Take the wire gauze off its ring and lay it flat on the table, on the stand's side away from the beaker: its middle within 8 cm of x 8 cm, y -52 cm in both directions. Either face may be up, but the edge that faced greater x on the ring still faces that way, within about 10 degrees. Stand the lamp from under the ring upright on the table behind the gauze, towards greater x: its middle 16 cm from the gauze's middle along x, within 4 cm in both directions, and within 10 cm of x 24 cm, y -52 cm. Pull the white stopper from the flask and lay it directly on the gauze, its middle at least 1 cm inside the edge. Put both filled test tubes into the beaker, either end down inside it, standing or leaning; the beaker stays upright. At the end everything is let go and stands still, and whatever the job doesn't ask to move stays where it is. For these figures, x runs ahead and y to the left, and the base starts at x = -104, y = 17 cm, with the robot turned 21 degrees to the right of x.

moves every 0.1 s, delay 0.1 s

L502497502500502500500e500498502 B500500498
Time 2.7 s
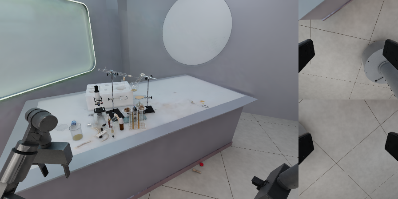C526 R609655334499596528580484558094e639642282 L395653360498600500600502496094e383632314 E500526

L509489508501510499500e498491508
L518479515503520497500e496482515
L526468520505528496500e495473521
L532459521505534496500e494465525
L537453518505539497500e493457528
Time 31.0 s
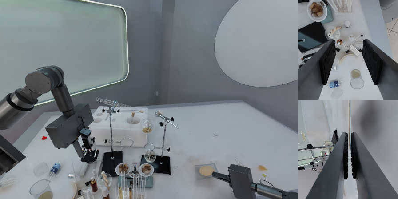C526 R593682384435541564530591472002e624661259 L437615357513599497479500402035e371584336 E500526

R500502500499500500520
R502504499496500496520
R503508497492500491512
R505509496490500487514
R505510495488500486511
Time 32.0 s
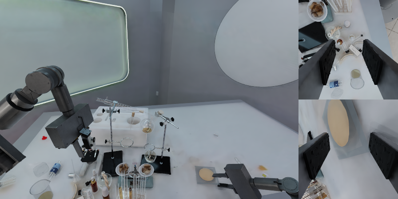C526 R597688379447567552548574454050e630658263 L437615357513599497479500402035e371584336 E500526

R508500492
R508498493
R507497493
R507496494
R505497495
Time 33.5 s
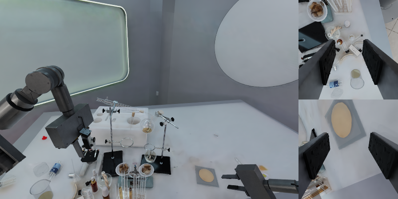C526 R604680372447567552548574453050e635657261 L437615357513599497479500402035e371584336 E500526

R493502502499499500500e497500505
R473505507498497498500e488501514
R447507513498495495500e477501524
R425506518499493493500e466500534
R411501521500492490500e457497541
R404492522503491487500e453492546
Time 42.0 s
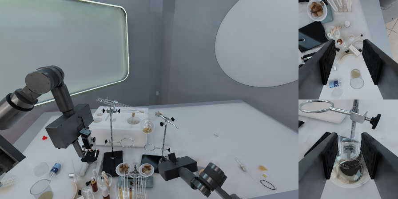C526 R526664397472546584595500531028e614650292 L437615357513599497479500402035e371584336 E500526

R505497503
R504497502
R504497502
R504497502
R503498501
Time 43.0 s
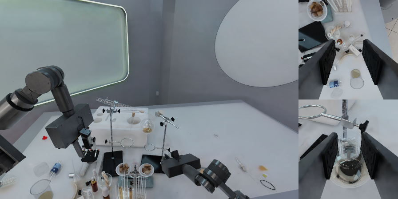C526 R530662399472546584595500531028e617648293 L437615357513599497479500402035e371584336 E500526

R502498501
R502498501
R502498501
R502498501
R502499501
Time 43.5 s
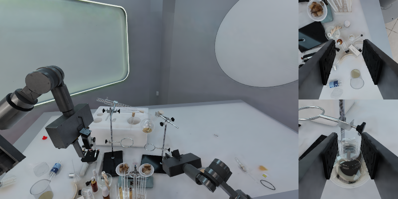C526 R531661399472546584595500531028e618648293 L437615357513599497479500402035e371584336 E500526

R502499501
R502498501
R502498501
R501498501
hold
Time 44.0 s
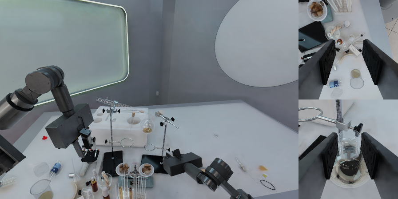C526 R532660400472546584595500531028e619648294 L437615357513599497479500402035e371584336 E500526

hold
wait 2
R516510505498503498500e503501497
R545529513494508496500e508505490
R552533514494509496500e510505489
R527518506497505498500e505503494
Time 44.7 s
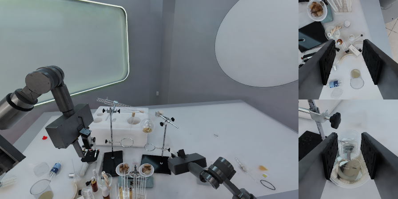C526 R544667403480551583597498525028e620648292 L437615357513599497479500402035e371584336 E500526

R506504501
hold
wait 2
R511500511501502500500e502498502
R538501536502507501500e507495504
R568502560504513502500e511492507
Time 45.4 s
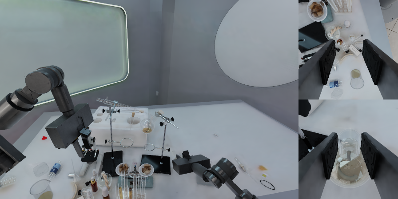C526 R551670407484552584598498520028e622649291 L437615357513599497479500402035e371584336 E500526

R587502568506515502500e514490508
R585501557506514502500e513491506
R559501535504509501500e509494504
R523500513502503500500e504497502
R504499503
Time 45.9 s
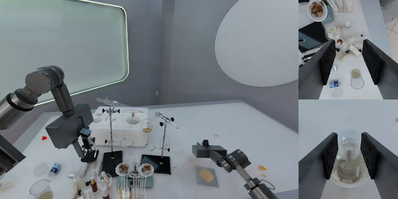C526 R589672432502545589600499498028e628645294 L437615357513599497479500402035e371584336 E500526

hold
hold
hold
R500505500
R499511500
R500512499
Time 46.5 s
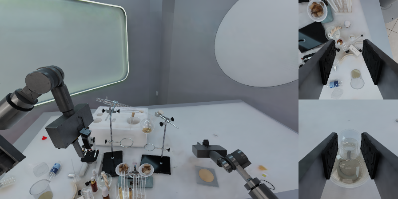C526 R589672433502544590600500498028e628645294 L437615357513599497479500402035e371584336 E500526

R500509499
R500507500
R500504500500500500525
R500501500500500500525
R500500500500500500510
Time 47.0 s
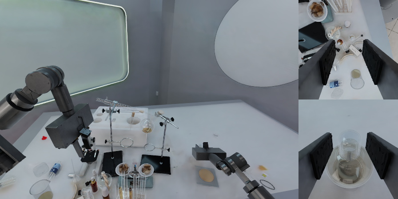C526 R589677432502544590600499499047e627646293 L437615357513599497479500402035e371584336 E500526

hold
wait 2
R500494499
R500488497
R500492497
R501492497
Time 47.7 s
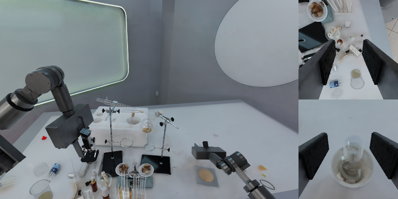C526 R588674432501544590600500499053e627646293 L437615357513599497479500402035e371584336 E500526

R500488497
R500491498
R500491497
R501488496
R501491498
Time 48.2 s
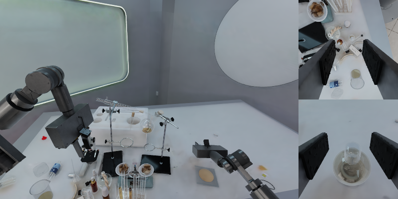C526 R588669430501544590600500499053e629645293 L437615357513599497479500402035e371584336 E500526

R500492498
R500488497
R501491498
R501497499
hold
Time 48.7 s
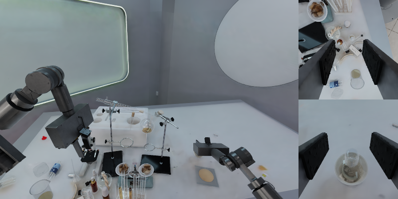C526 R588664429501544590600500499053e629644294 L437615357513599497479500402035e371584336 E500526

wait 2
R490486505500500501500e490498507
R465451516502499505500e466493521
R437412523504497509500e439485534
R421393519503495512500e422475539
R418394508501493512500e418468535
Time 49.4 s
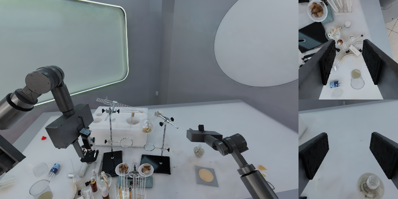C526 R572640436496542591600508501053e614640302 L437615357513599497479500402035e371584336 E500526

R428413498500492511500e429468525
R452446495499494507500e454477513
R480478497499497503500e481490505
R496495499
hold
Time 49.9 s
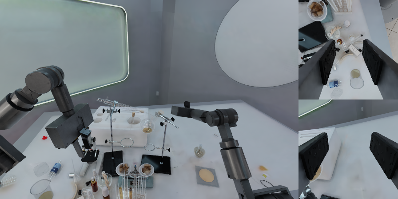C526 R546608437482540590597520511053e587629313 L437615357513599497479500402035e371584336 E500526

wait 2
R477496496498495503500e486495501
R433487484493486510500e460484501
R421483479492483512500e454481501
R457489487496491507500e476489500
R490497497
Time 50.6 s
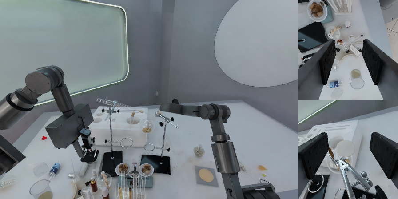C526 R524604432462543582591532525053e576624314 L437615357513599497479500402035e371584336 E500526

hold
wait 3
R499504504
R498508508
R498508507
R497508506500499499495
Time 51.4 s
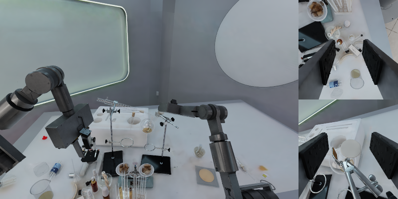C526 R523606433462543582591534525053e575624314 L437615357513599497479500402035e371584336 E500526

R496510507500499499495
R498506505
R498505503
R497507503
R497505502500500500495e505501501
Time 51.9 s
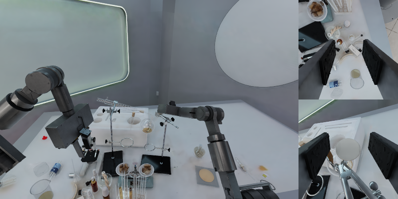C526 R522610436462543581591533525049e575624314 L437615357513599497479500402035e371584336 E500526

R499501500500500500495e505501501
R501500500500500500492
R500500500500500500492
R500500500500500500492
R500500500500500500492
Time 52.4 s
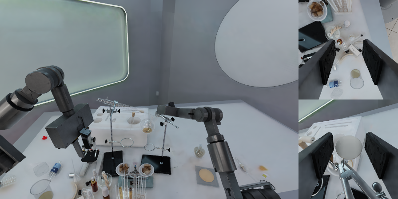C526 R521611436461544581591533526038e576624314 L437615357513599497479500402035e371584336 E500526

R500500500500500500492
R500500500500500500492
R500500500500500500492
R500500500500500500495
R500500500500500500495
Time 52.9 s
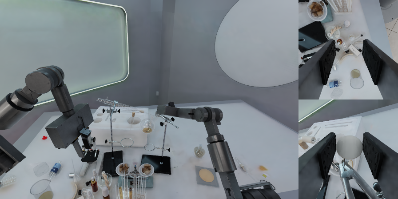C526 R521611436461544581591533526033e576624314 L437615357513599497479500402035e371584336 E500526

R503495499500500500506
R507490498
R505492498
R505491498
R506489498
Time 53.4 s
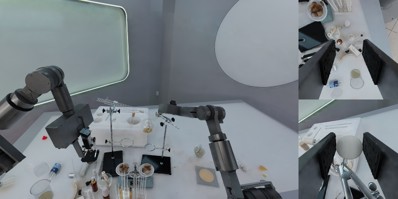C526 R523609435461544581591533526033e577623315 L437615357513599497479500402035e371584336 E500526

R505492499
R504491498
R505488498
R504491499
R504491499
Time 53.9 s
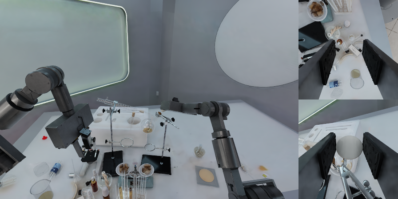C526 R526603434461544581591532526033e578621316 L437615357513599497479500402035e371584336 E500526

R504488498
R503491499
R501497500
hold
hold
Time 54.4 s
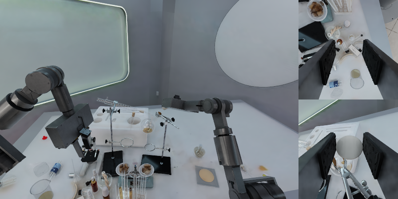C526 R527600434461544581591532526033e580621317 L437615357513599497479500402035e371584336 E500526

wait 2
R528515501500503498500e517512496
R577544497500507492500e551534487
R586553493500508490500e559538482
R546529495500504495500e532520489
R510508498
hold
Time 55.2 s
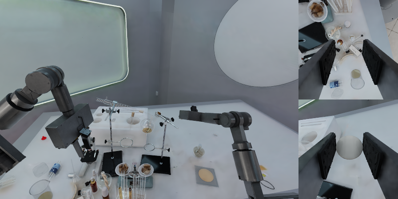C526 R553615432473547584595524518033e597633311 L437615357513599497479500402035e371584336 E500526

hold
hold
R512519494498500495500e511507494
R541569476495500485500e540527476
R570625448490499474500e572546450
R549588461492499482500e549530463
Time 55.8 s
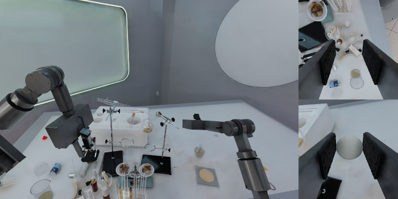C526 R563634424479554581598511518033e606638305 L437615357513599497479500402035e371584336 E500526

R551593446489496481500e553525455
R560613420486492476500e567525439
R543579443489496485500e544515457
R522538468495498493500e523505477
R510518483498498496500e512502488
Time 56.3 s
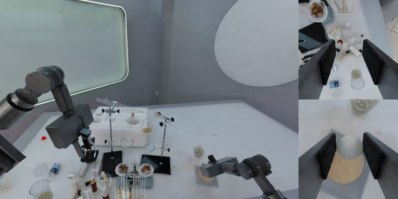C526 R587679395494573568595484526033e632651282 L437615357514599497478500402035e371584336 E500526

R505509493
hold
hold
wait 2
R498505500
R497510500
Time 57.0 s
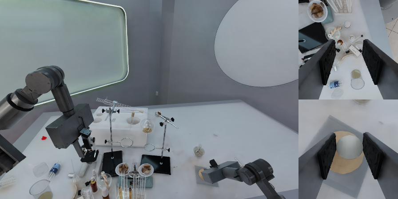C526 R589683392495574567595482527033e634651279 L437615357514599497478500402035e371584336 E500526

R497510500
R497510499
R498507500
R500506500
R500503500500500500522
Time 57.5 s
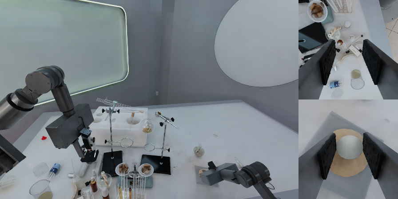C526 R588687393495574567594482527033e633652277 L437615357514599497478500402035e371584336 E500526

R500501500500500500522
R500500500500500500508
hold
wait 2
R501494498
R500488497
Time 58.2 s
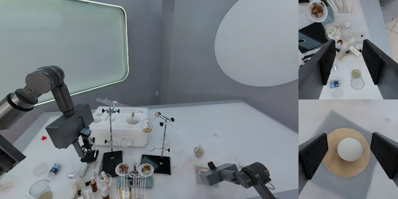C526 R587687392495574567594482527055e633652277 L437615357514599497478500402035e371584336 E500526

R500490498
R501489498
R501487497
R500489498
R500489498
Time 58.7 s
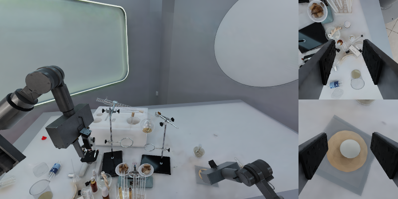C526 R587681391495574567594482528055e634652279 L437615357514599497478500402035e371584336 E500526

R501487497
R501489498
R500496500
hold
hold
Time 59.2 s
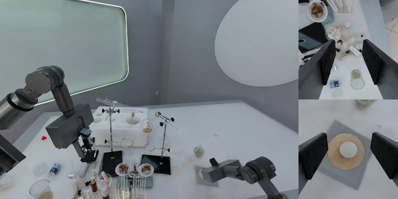C526 R587678390495574567594482528055e634651280 L437615357514599497478500402035e373585336 E500526

hold
L509512500499501501500e508508501
L532541499499503503500e528527504
L558570492500507504500e550547503
L573580483501509504500e562555497
L571571477501509503500e560550492
L550545481501507501500e541533492
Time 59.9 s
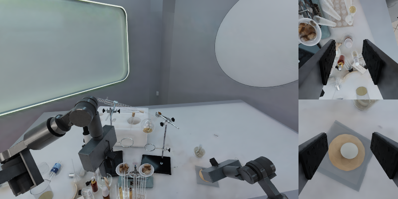C526 R587678390495574567594482528055e634651280 L461643352507600497470500405035e390601336 E500526

L521517491501503500500e517513496
L504503498
hold
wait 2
L500506500
L500512500
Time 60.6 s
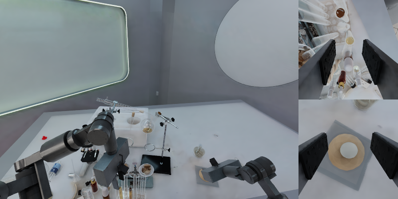C526 R587678390495574567594482528055e634651280 L470651349507600498465501406035e400609333 E500526

L500510499e510521490
L500510500e514524488
L501513499
L501510499
L500510500e508515491
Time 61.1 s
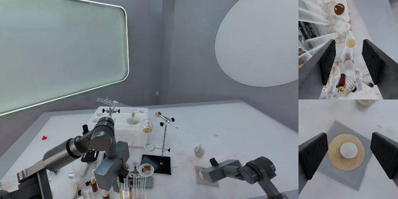C526 R587678390495574567594482528055e634651280 L470657349507600498466501406035e402618329 E500526

L500513500e510520488
L501510498
L501508499
L500508500
L500505500500501500495e506509494
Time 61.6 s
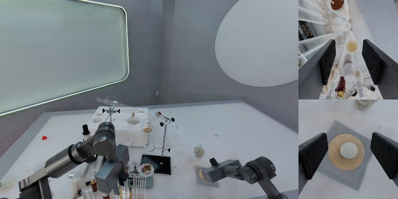C526 R587678390495574567594482528055e634651280 L470662349507600498466501406035e404623326 E500526

L500502500500501500495e507507495
L501500499500500500494
L500500500500500500494
L500500500500500500494
L500500500500500500494
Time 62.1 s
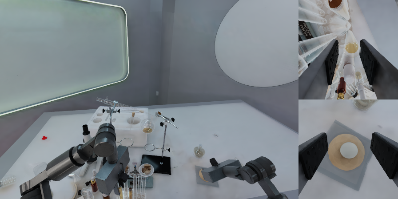C526 R587678390495574567594482528055e634651280 L470663349506600498465501406026e405625324 E500526

L500500500500500500494
L500500500500500500494
L500500500500500500494
L500500500500500500494
L500500500500500500494
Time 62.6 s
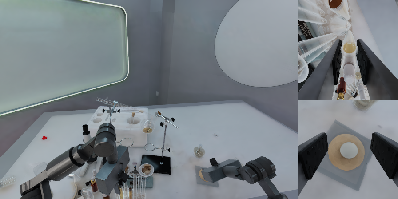C526 R587678390495574567594482528055e634651280 L470663349506600498465501406018e405625324 E500526

L500500500500500500495
L500500500500500500495
L500493500500500500507
L500487500
L500488500
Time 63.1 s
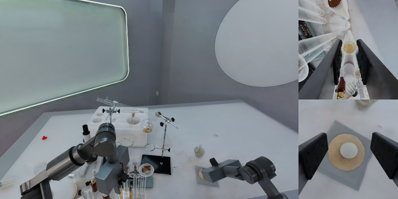C526 R587678390495574567594482528055e634651280 L469662349506600498465500406018e406624325 E500526

L500488500e509499500
L500486500e510498501
L501487500
L500488500
L500487500
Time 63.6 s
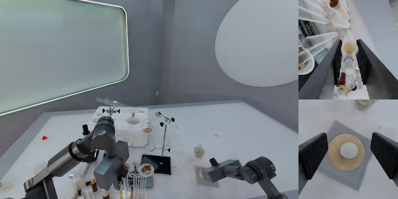C526 R587678390495574567594482528055e634651280 L469655349506600498465500406018e409622326 E500526

L500487500
L500487500
L500486500
L501488500
L500488499
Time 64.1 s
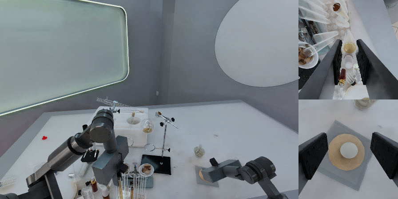C526 R587678390495574567594482528055e634651280 L469648349506600498465500406018e410618328 E500526

L499487497
L499488497e495488507
L499488496e493487508
L497487495
L498489495
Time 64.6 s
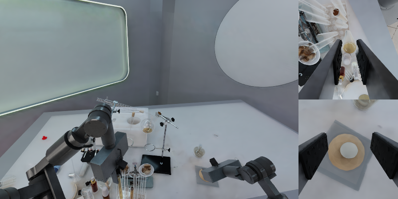C526 R587678390495574567594482528055e634651280 L469642347507600498465501406018e410614331 E500526

L499490495
L498488494e494487507
L498489495e491485508
L497489496
L498488494
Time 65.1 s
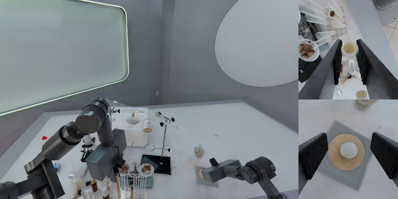C526 R587678390495574567594482528055e634651280 L468636344507600498465501406018e409609333 E500526

L499489495
L499489495e494486506
L498487494e492483507
L497488496
L498489495
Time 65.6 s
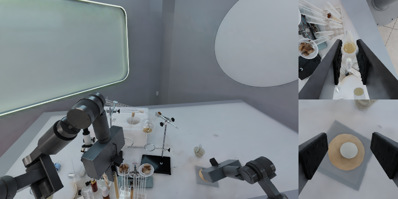C526 R587678390495574567594482528055e634651280 L467629341507600498465500407018e408603336 E500526

L498488494
L498489495e496488505
L499494498e495490504
hold
hold
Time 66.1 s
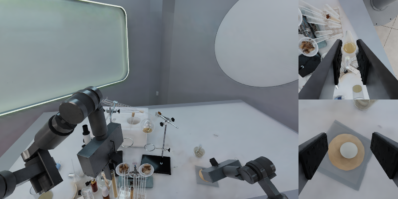C526 R587678390495574567594482528055e634651280 L467625339507600498465501407018e407599337 E500526

hold
L498501501e498501500
L491503506498499500500e491502499
L482506513496499500500e482504498
L472510519495498499500e473506496
L463512523493497498500e465508494
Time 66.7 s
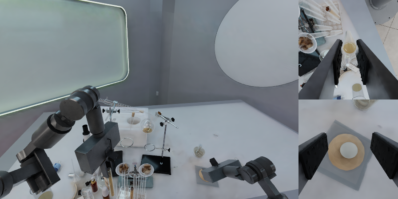C526 R587678390495574567594482528055e634651280 L461627343507600495465498406018e401600337 E500526

L453514526492497497500e459508492
L445515527492496496500e454508489
L437516526493495495500e450507486
L429515525493495494500e448505482
L423514522494495493500e447503479
